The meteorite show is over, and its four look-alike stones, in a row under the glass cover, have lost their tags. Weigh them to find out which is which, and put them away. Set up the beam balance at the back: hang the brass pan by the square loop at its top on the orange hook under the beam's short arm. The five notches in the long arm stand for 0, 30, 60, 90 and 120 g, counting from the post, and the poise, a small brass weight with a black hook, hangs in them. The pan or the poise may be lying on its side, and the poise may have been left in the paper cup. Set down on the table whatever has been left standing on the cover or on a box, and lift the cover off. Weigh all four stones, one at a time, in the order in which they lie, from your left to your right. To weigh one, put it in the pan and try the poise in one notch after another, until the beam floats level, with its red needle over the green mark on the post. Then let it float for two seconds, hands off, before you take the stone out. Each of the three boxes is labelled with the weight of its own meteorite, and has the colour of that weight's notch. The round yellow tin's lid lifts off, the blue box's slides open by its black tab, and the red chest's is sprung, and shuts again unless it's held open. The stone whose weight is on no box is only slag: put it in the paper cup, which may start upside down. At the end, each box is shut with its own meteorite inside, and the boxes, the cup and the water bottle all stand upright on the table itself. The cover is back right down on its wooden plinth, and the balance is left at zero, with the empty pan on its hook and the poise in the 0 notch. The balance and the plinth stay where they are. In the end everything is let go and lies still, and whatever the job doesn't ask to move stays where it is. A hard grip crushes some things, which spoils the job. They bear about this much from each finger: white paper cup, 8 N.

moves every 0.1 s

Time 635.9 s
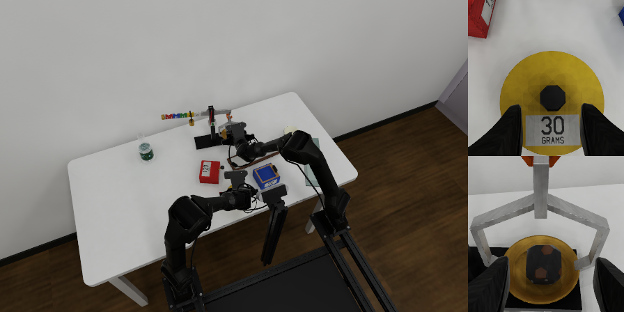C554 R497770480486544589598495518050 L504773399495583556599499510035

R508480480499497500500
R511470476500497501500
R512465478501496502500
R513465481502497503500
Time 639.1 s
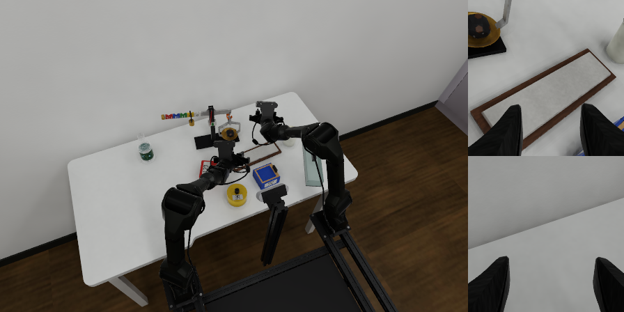C554 R532752496507540591600502492050 L503757434534552578593471479035

L473496528510492502500
L469497528510490504500
L463496532511488505500
L470497525509491504500
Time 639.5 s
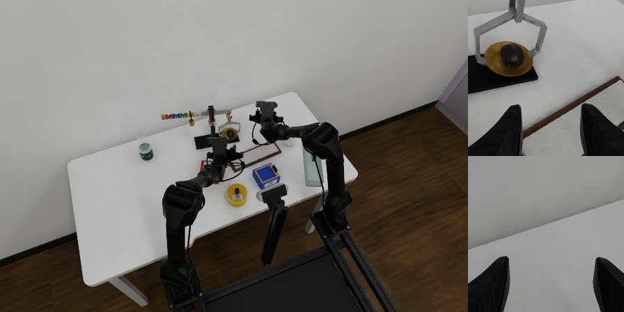C554 R532752496507540591600501492050 L495757443525546585596477484035

L468498524508490505500
L464499524508489506500
L459499527509487508500
L467500521507489505500
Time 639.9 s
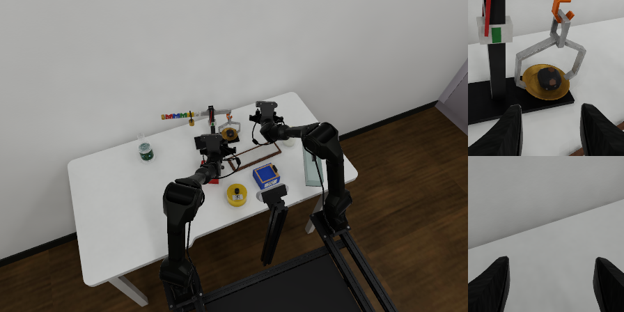C554 R532752496507540591600501492050 L486757450514541590598484492035

L465500520506489506500
L462500521506488506500
L456500524507487508500
L464501519505489506500
